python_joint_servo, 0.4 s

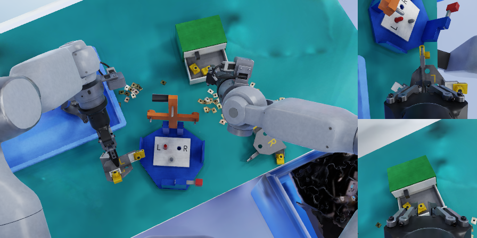R joints -149 -53 90 100 135 8 40, 610 -108 100, 66 11 -74, -4 -98 -18, 21. L joints 131 75 -45 -76 -89 25 74, 343 160 100, -65 -22 -73, -67 -29 69, 4. Camera 115 3 1254, 29 0 -96, -2 -100 0
right.servo_j([-2.597, -0.918, 1.565, 1.751, 2.353, 0.131, 0.707])
right.gripper.move(0.021)
left.servo_j([2.289, 1.308, -0.789, -1.330, -1.555, 0.433, 1.283])
left.gripper.move(0.004)

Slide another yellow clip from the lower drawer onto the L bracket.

right.servo_j([-2.605, -1.036, 1.575, 1.651, 2.441, 0.070, 0.816])
right.gripper.move(0.022)
left.gripper.move(0.000)
